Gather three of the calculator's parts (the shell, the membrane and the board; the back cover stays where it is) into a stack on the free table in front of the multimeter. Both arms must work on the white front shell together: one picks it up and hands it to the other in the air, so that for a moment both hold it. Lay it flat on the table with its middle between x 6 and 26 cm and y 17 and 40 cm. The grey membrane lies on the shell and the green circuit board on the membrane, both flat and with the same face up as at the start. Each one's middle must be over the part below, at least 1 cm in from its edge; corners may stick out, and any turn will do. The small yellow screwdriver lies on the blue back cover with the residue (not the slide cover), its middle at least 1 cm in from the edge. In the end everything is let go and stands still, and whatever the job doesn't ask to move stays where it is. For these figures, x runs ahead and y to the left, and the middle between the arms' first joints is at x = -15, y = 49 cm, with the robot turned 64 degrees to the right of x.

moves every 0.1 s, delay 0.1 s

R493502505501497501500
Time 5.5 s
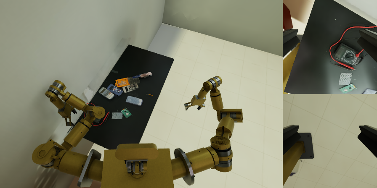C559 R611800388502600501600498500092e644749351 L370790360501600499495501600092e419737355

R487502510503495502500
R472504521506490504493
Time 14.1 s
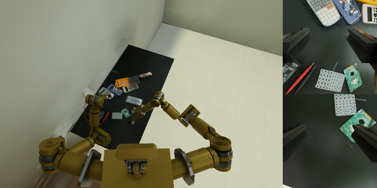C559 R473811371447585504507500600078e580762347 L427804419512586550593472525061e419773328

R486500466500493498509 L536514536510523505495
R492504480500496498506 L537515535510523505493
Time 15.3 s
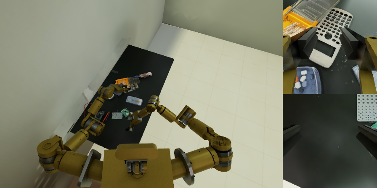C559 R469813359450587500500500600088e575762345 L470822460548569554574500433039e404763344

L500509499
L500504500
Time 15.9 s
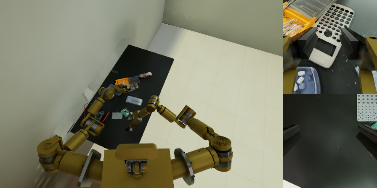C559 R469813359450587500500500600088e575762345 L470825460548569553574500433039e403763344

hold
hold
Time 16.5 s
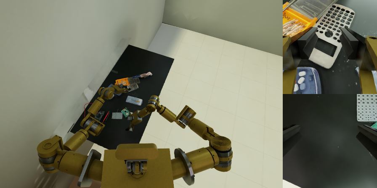C559 R469813359450587500500500600088e575762345 L470826460548569554574500433039e403763345

L496508501499501500500
L498507500
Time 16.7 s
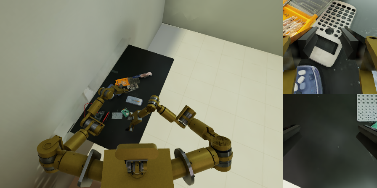C559 R469813359450587500500500600088e575762345 L469828460549569553573500432039e403763345

L499505501
L501505499
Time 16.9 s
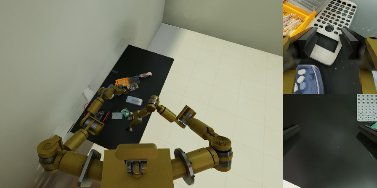C559 R469813359450587500500500600088e575762345 L469829461549569553573500431039e403763345

L503504497
L505503495500495500500
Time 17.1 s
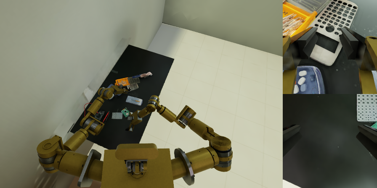C559 R469813359450587500500500600088e575762345 L469829461549569553573501432039e403763345

L506502493500490500500
L510505489500488500500
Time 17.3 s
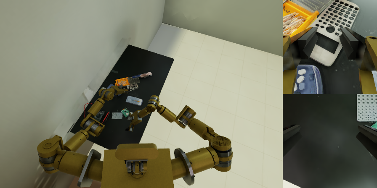C559 R469813359450587500500500600088e575762345 L469829461546569556578500437039e404765343

L512505488500487500500
L513504487500488500500e512508486
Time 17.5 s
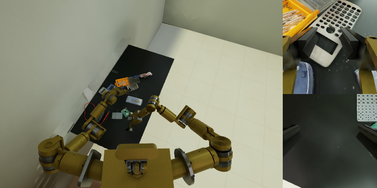C559 R469813359450587500500500600088e575762345 L470829460539568561584500446039e406768339

L513504488499488500500e513503489
L508504491499491502500
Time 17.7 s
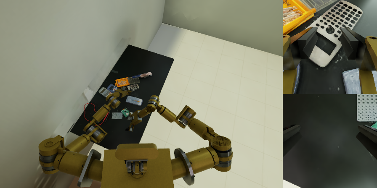C559 R469813359450587500500500600088e575762345 L472829458533568565589500455039e409770336

L508503492499494501500
L505496495
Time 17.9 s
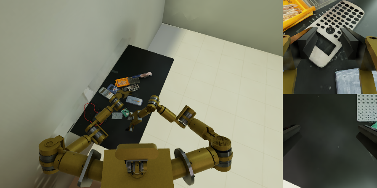C559 R469813359450587500500500600088e575762345 L474829457528569567592501460039e412770335

L503490497e493499504
L500491500500506499511e483499509
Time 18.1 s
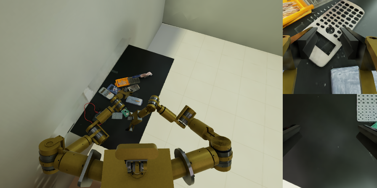C559 R469813359450587500500500600088e575762345 L475828455527570566592500462039e413769335

L496492504501511500511
L494497505500513500525
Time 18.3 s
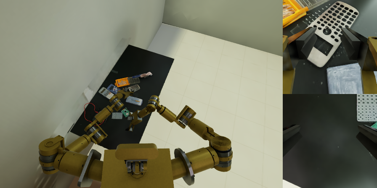C559 R469813359450587500500500600088e575762345 L476827454532570564589500455045e410769336

L496500505500516500519
L495499508500515500528
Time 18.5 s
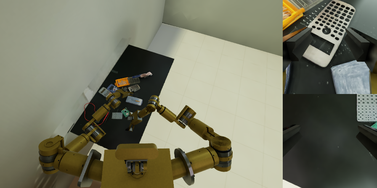C559 R469813359450587500500500600088e575762345 L476827454540570559583500444060e406768339

L496500508500515500518
L498499507500511499518
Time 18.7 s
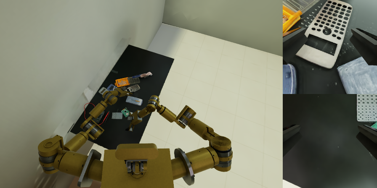C559 R469813359450587500500500600088e575762345 L476828455547570554575500434077e402766342

L498498507500506499509
L499504503500503500506
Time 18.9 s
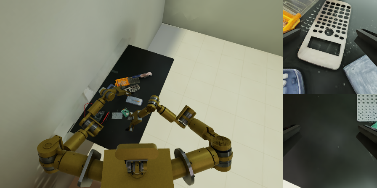C559 R469813359450587500500500600088e575762345 L475828456551570550570500429087e401763345

L499508502
L500506500
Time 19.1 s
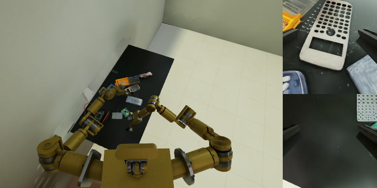C559 R469813359450587500500500600088e575762345 L475829457552570550569500428090e401761346

hold
hold
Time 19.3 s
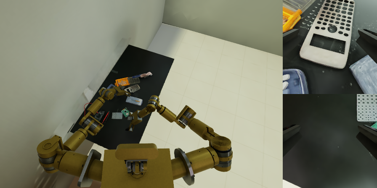C559 R469813359450587500500500600088e575762345 L474830457551570549569500428090e401761346

hold
L499500500502502498500
L497501499503503497500
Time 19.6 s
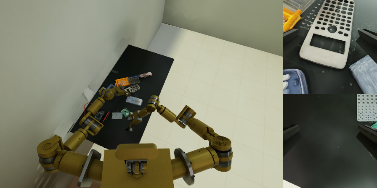C559 R469813359450587500500500600088e575762345 L475829457553569550568500427090e401762346

L494503499502503497500
L495504499502503496500
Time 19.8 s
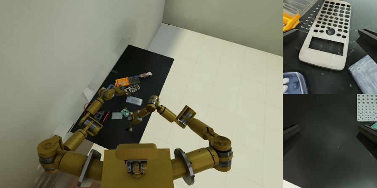C559 R469813359450587500500500600088e575762345 L475829457556567550566500425090e399763345

L496505500
L497507499
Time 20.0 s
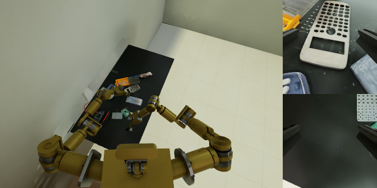C559 R469813359450587500500500600088e575762345 L474830457558564550565500424090e398764345

L499504500500500500491
L500501500500500500491
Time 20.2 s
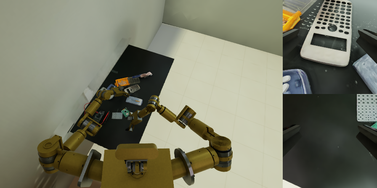C559 R469813359450587500500500600088e575762345 L474831457558564550565500424089e397764345

L500500500500500500487
L500500500500500501494
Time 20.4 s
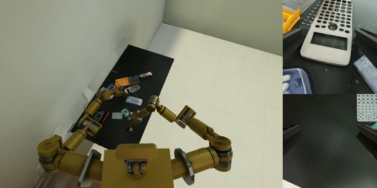C559 R469813359450587500500500600088e575762345 L473831457558564550565500424080e397764345

L500500500500500500488
L500499500501500500488
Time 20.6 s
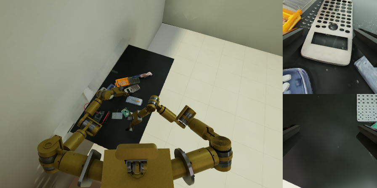C559 R469813359450587500500500600088e575762345 L473831457558564550565500424079e397765345

L500500499500500500489
L500501499500500500489
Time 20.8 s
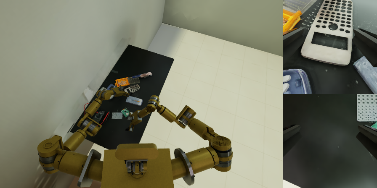C559 R469813359450587500500500600088e575762345 L474831457558564550565500424079e397765345

L500499501500500500489
hold
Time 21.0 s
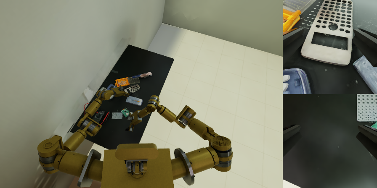C559 R469813359450587500500500600088e575762345 L474831457558564550565500424079e397765345

hold
hold
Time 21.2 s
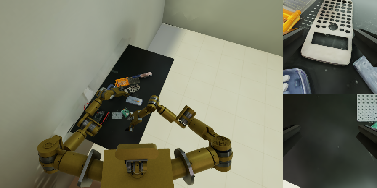C559 R469813359450587500500500600088e575762345 L474831457558564550565500424079e397765345

L499492499
L499484498
L497476493
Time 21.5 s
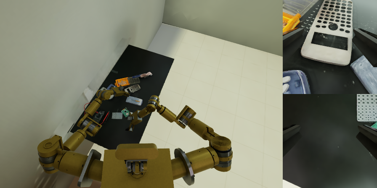C559 R469813359450587500500500600088e575762345 L474828457559564550565499424079e397765344

L496472488500501500490
L491483468501505501490
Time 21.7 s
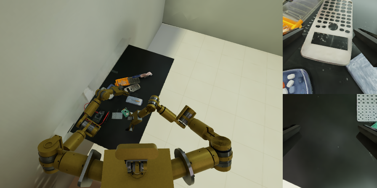C559 R469813359450587500500500600088e575762345 L474823454559564549565499424079e394767343

L488493451501508500490
L485502442499509500490
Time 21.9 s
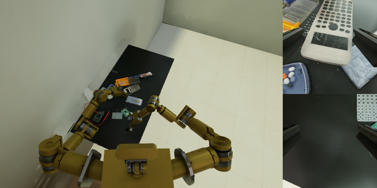C559 R469813359450587500500500600088e575762345 L472819446561564547561500421079e390771339

L484502441499508500490e480529467
L484501441500508500490e483527465
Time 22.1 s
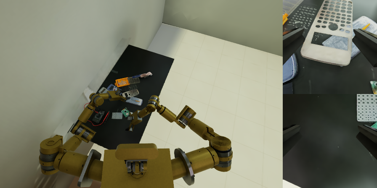C559 R469813359450587500500500600088e575762345 L469819434564564543555500417079e384778333

L487501439500509500490
L487502440500509500490
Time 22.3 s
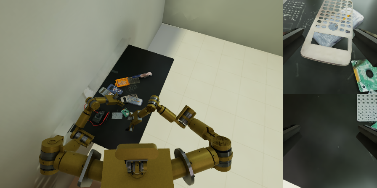C559 R469813359450587500500500600088e575762345 L467818421567564538550500413079e381783326

L485502441500509500490
L485502440499509500490
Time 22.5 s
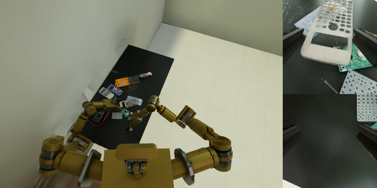C559 R469813359450587500500500600088e575762345 L465818408569564534543500410079e376786319

L485501441499508500490e487513466
L485501441500508500490e489512465
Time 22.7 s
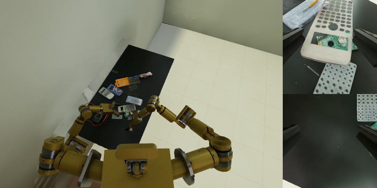C559 R469813359450587500500500600088e575762345 L461818395571564529537500407079e371789312

L488500440500509500490
L487501442499509501490
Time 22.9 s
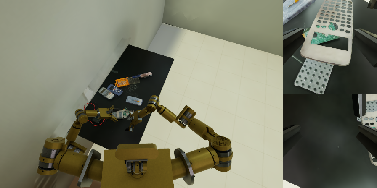C559 R469813359450587500500500600088e575762345 L459818382573564524531500405079e369791305

L487500445499508500490
L490501461500505500490e493504474
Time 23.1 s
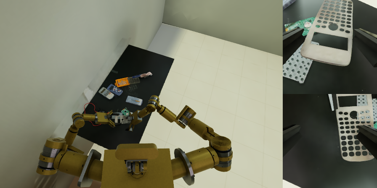C559 R469813359450587500500500600088e575762345 L457817370575564519525500403079e365792299

L493502475500503500490e499503482
L499500488
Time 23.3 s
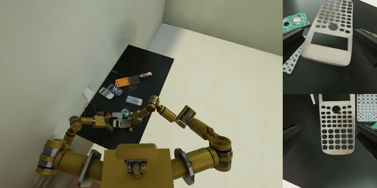C559 R469813359450587500500500600088e575762345 L455818363575564517522501402079e363793294

L499501497
hold
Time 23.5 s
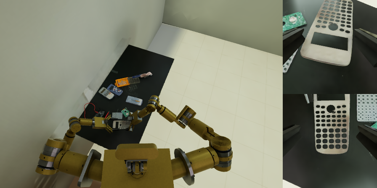C559 R469813359450587500500500600088e575762345 L454818361575564516521500402079e363793293

hold
R498504501
R495507502
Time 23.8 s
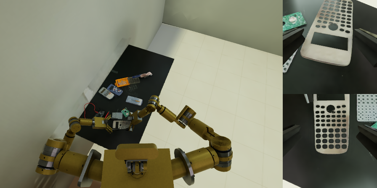C559 R469813360450586500500500600088e575762345 L454818361575564516521500402079e363793292

R494510501499500500496
R493512501
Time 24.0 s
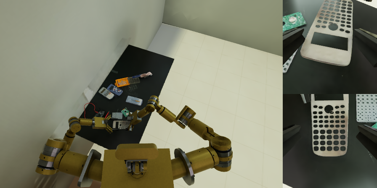C559 R468815360450586500500500600088e574762344 L454818361575564516521500402079e363793292

R494510500500500500493
R495508499500500500495
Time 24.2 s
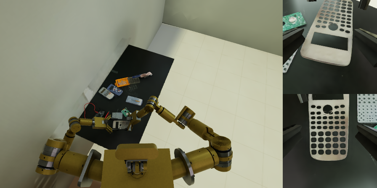C559 R466817361450586500500500600085e574762344 L454818361575564516521500402079e363793292

R497504499500500500486
R499501499500500500488
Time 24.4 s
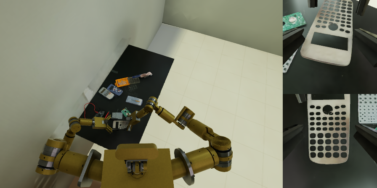C559 R466819361450586500500500600080e573762343 L454818361575564516521500402079e363793292

R500500500500500500483
R500500500500500500490
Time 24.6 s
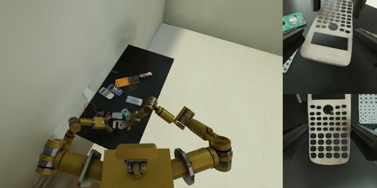C559 R465819360450586500500500600070e573763343 L454818361575564516521500402079e363793292

R500500500500500500492
R500500500500500500492
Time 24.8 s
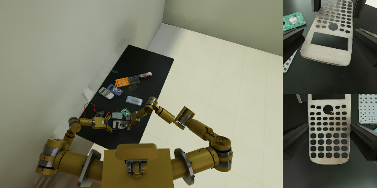C559 R465819360450586500500500600069e573763343 L454818361575564516521500402079e363793292

R500500500500500500492
hold
L500500500500500500514
hold
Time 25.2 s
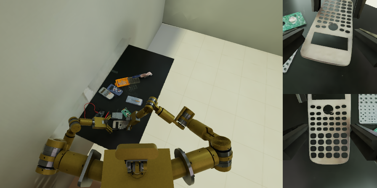C559 R465819360450586500500500600069e573763343 L454818361575564516521500402079e363793292

L500500500500500500510
L500499500
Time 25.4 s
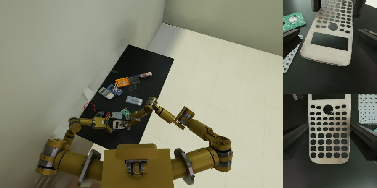C559 R465819360450586500500500600069e573763343 L454818361575564516520500402089e363793292

R500506500 L498492500
R500512500 L496485499
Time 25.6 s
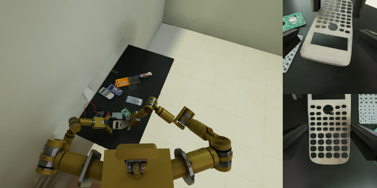C559 R465819360450586500500500600069e573763343 L454817360575564516520500402090e363793293

R501520499 L497490504500501504500
R501524499 L498499509500502507500
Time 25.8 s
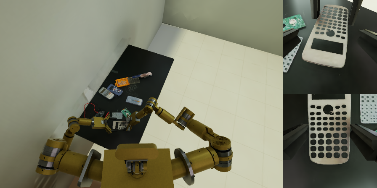C559 R465822360449586500500500600069e574764342 L454815360575565515520500402090e363792295

R501521499 L499503518500504514500
R501517499 L498506525499505521500
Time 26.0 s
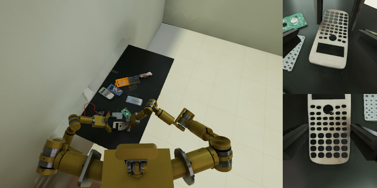C559 R465826360449586500500500600069e574766341 L453816362570571512518500402090e364790303

R501512499 L498504535501507525500e540468579
R501509499 L498504539501508528500e551458575
